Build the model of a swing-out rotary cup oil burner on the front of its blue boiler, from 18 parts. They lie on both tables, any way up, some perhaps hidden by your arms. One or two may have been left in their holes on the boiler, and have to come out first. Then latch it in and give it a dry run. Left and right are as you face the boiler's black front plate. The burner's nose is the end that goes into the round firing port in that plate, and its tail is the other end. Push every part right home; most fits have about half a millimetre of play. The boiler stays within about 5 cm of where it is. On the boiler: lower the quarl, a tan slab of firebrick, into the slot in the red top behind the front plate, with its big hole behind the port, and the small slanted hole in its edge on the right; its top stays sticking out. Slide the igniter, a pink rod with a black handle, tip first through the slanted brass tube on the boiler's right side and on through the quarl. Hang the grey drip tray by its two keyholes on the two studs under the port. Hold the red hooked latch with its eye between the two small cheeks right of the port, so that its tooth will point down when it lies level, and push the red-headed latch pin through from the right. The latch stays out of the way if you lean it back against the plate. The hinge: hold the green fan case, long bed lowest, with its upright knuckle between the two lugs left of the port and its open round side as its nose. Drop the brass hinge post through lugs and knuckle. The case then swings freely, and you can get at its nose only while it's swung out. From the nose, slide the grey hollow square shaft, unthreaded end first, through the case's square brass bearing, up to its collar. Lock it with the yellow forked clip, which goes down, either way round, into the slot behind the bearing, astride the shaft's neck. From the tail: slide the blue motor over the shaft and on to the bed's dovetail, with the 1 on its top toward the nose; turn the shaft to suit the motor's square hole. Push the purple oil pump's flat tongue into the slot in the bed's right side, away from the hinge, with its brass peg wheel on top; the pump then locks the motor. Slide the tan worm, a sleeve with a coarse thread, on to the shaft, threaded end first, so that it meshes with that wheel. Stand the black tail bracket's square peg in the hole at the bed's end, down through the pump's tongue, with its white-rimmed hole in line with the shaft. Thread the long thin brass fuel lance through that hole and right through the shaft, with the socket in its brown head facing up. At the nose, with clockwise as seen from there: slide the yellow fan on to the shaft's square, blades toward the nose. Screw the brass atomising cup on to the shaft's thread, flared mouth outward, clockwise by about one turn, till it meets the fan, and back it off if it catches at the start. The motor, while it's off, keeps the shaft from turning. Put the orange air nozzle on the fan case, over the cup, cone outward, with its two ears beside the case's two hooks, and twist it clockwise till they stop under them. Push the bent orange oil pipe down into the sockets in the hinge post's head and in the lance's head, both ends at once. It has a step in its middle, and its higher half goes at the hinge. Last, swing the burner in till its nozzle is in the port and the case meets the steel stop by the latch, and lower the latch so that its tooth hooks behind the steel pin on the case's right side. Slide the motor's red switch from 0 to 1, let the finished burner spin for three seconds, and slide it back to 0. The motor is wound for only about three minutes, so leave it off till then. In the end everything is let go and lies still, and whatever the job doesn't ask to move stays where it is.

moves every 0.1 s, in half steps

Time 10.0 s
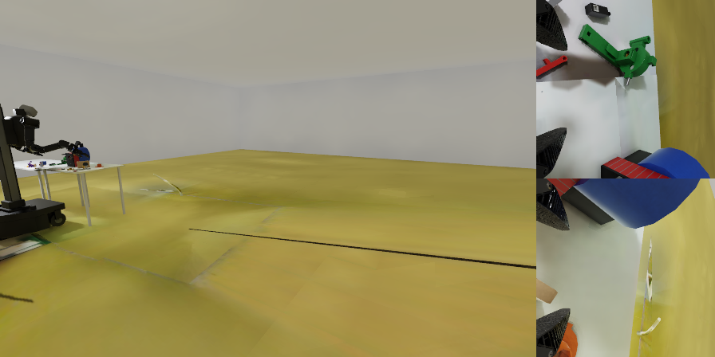C513 R000612999510559580599503485093e000569972 L000607999540556572587502451093e000536980

R500494500497492493500
R499490498494482485500
R497486497488472477500e572478459
R494488492484466472500e585470453
R490488487483460464500
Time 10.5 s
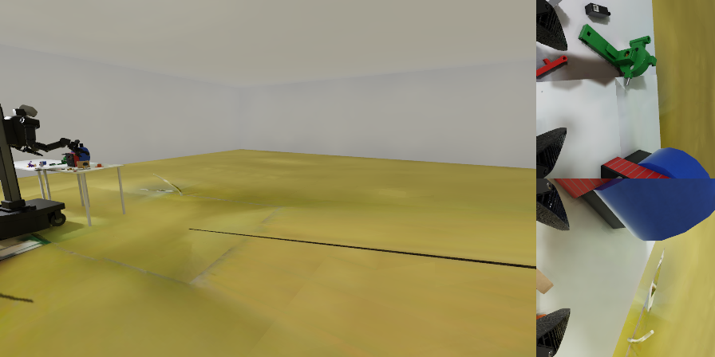C513 R000609999505565576599484507093e000565965 L000607999540556572587502451093e000536980

R484492483482456462500
R482496477480454463460
R482496473480454463460
R479500470480454463461
R478504468479454461478
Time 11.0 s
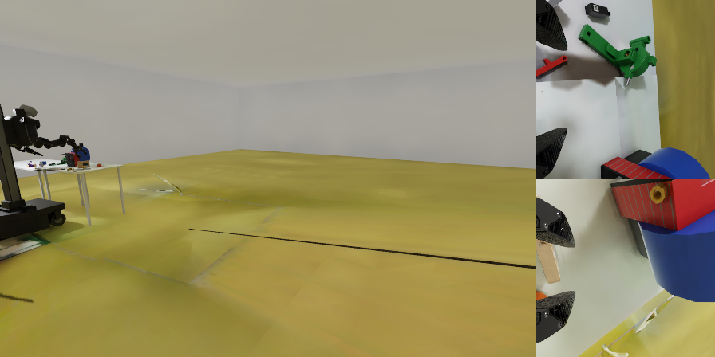C513 R000607999501576565576458549053e000553956 L000607999540556572587502451093e000536980

R476508464479454461492
R476508463480454463500
R475510461480454463500
R477512460480454463500
R475516461478454464500
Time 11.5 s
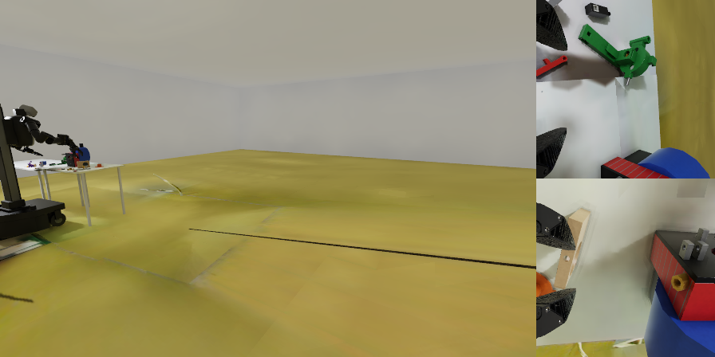C513 R000609999505586551532450580048e000539952 L000607999540556572587502451093e000536980

R475516461478456464500
R474516463480454463500
R476518464480454463500
R480520467480456463500
R479520472481454465500
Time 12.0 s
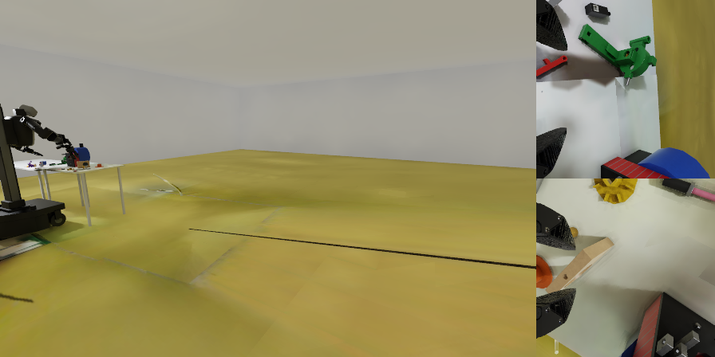C513 R000613999517590541485462591048e000529954 L000607999540556572587502451093e000536980

R481520475481454465500
R487520479482456462500
R489520485483460466500
R491518489483464470500
R496516495487470475500
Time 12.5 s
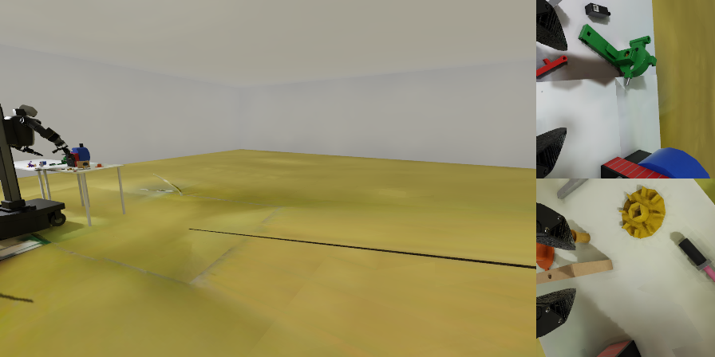C513 R000618999532588535440491579048e000530959 L000607999540556572587502451093e000536980

R498514501491476480500
R500512500493484488500
R500508500495490493500
R503502501498496494500
hold
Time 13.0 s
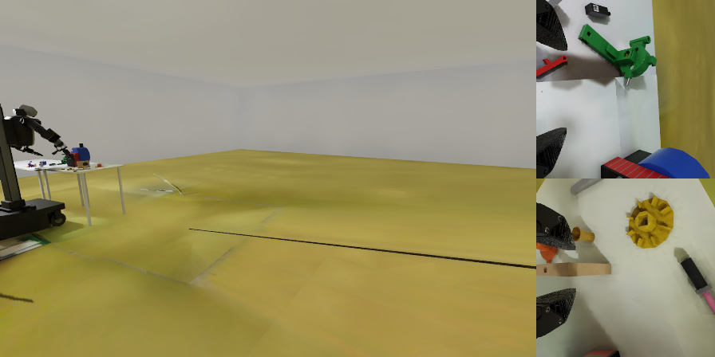C513 R000620999536587534431500572048e000532961 L000607999540556572587502451093e000536980

hold
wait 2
R510526509
R520548516
R520554517
R520548517
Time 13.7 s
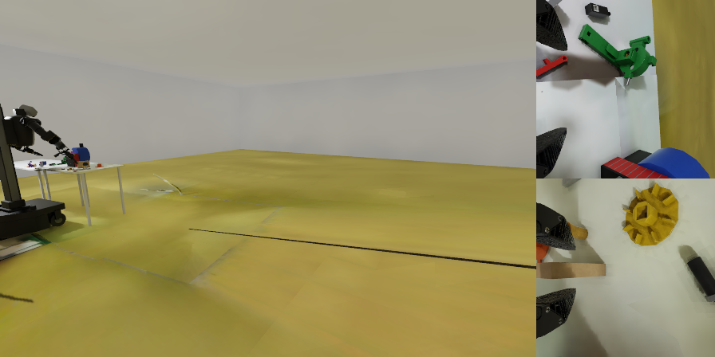C513 R000627999537587534431501572048e000536963 L000607999540556572587502451093e000536980

R515534515
R511522511
R506512508
R502508504
R499504503501500502460
